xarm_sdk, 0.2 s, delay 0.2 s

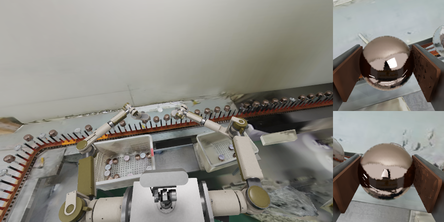R 743 -122 379, 48 13 -87, 26 -97 0, 52. L 723 177 379, 49 -9 -86, -18 -98 0, 52. Camera -104 -18 1379, 67 -1 -74, -5 -100 -3
right.set_servo_cartesian([743.1, -122.2, 379.3, 180.0, -29.8, 15.1])
right.set_gripper_position(524)
left.set_servo_cartesian([723.0, 177.2, 379.2, -179.8, -30.2, -10.3])
left.set_gripper_position(522)

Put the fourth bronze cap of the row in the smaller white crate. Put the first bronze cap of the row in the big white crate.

right.set_servo_cartesian([720.4, -154.8, 447.8, 180.0, -29.3, 14.6])
right.set_gripper_position(413)
left.set_servo_cartesian([685.3, 188.1, 447.6, -180.0, -29.9, -10.7])
left.set_gripper_position(413)
